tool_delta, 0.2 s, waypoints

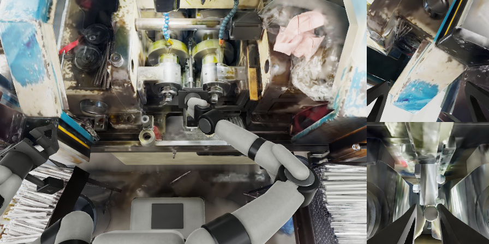R 35 884 437, 0 65 76, -100 0 0, 25. L -352 609 172, -1 63 77, -84 41 -35, 89. Camera 1080, 0 94 33, 100 0 0

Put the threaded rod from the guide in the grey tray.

R502502501500501500475
